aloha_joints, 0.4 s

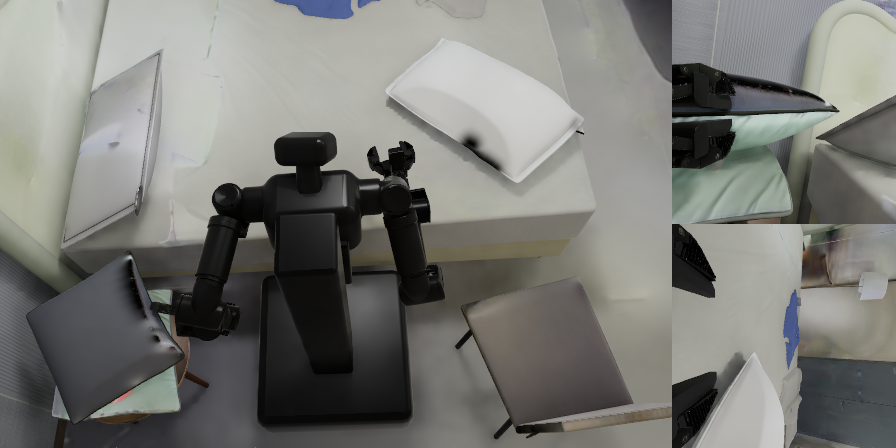R joints 44 -10 -7 -150 -11 24 4, 381 -234 215, 96 13 -24, 14 -99 2, 82. L joints 81 13 7 -111 0 14 81, -141 555 114, 23 97 -3, 16 -7 -98, 13. Camera -817 -131 1953, 46 4 -89, -3 -100 -6
[1.413, 0.218, 0.117, -1.946, -0.002, 0.246, 1.405, 0.16, 0.766, -0.172, -0.130, -2.611, -0.186, 0.420, 0.062, 1.00]

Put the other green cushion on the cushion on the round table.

[1.412, 0.218, 0.111, -1.945, 0.000, 0.253, 1.403, 0.00, 0.766, -0.172, -0.130, -2.611, -0.186, 0.420, 0.062, 1.00]
